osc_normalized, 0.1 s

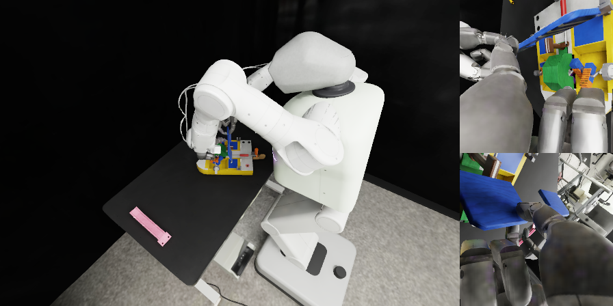R 425 -29 190, -43 35 -83, -85 -46 25, 5, tips -39 -89 191, -39 -100 192, -24 -79 96, -4 -83 91, 16 -88 80. L 397 94 204, -38 -72 -58, 50 36 -79, 92, tips -57 44 199, -58 153 198, -25 76 100, -5 79 94, 14 83 85. Camera -22 656 935, 36 -57 -74, -84 -54 0

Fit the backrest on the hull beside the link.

[0.001, -0.003, -0.005, -0.006, 0.012, -0.003, 1.00, 0.000, 0.000, 0.000, 0.000, 0.000, 0.000, 0.000, 0.000, 0.000, 0.000, 0.000, 0.000, 0.000, 0.000, 0.000, -0.011, -0.008, -0.013, -0.003, -0.003, 0.000, -1.00, 0.000, 0.000, 0.000, 0.000, 0.000, 0.000, 0.000, 0.000, 0.000, 0.000, 0.000, 0.000, 0.000, 0.000, 0.000]
